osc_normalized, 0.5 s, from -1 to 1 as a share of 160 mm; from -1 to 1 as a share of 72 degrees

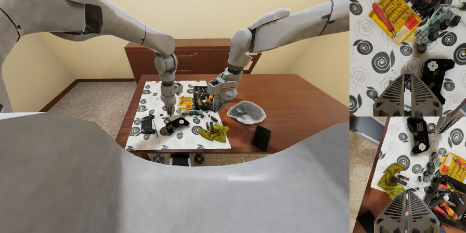R 167 -211 124, 0 0 -100, 94 34 0, 4. L 219 64 36, -1 0 -100, -77 -64 0, 18. Base. Head 0 51. Camera -238 25 560, 64 1 -77, 0 -100 -1

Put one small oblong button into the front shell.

[0.000, 0.000, 0.000, 0.000, 0.000, 0.000, 0.91, -0.231, 0.016, 0.068, 0.004, -0.002, -0.532, 0.80, 0.000, 0.000, 0.000, 0.000, 0.000]
